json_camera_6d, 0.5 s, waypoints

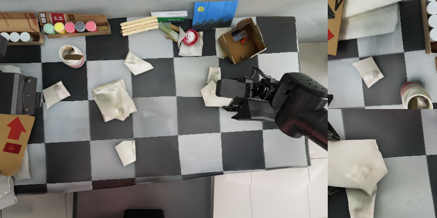R 211 -44 881, -36 -1 93, 10 -100 3, 69. L -385 -28 714, -7 2 100, 99 9 7, 105. Camera 872, 7 -2 -100
{"right": {"position": [0.211, -0.044, 0.881], "rotation": [-0.929, -0.099, -0.356, 0.096, -0.995, 0.028], "gripper": 0.069}, "left": {"position": [-0.385, -0.028, 0.714], "rotation": [0.087, -0.996, 0.024, 0.994, 0.088, 0.066], "gripper": 0.105}}

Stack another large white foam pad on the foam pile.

{"right": {"position": [0.213, -0.045, 0.855], "rotation": [-0.929, -0.099, -0.356, 0.097, -0.995, 0.023], "gripper": 0.061}, "left": {"position": [-0.385, -0.028, 0.714], "rotation": [0.086, -0.996, 0.024, 0.994, 0.088, 0.066], "gripper": 0.105}}
